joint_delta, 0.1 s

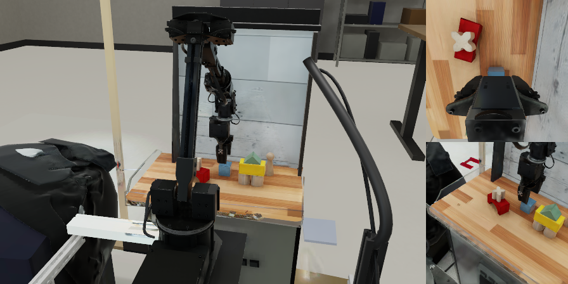R joints 0 23 13 2 53 -91, 348 -10 54, 2 0 -100, 100 -3 2, 48. Camera -488 -131 451, 90 16 -39, 18 -98 1

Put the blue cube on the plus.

R494507505501491498501
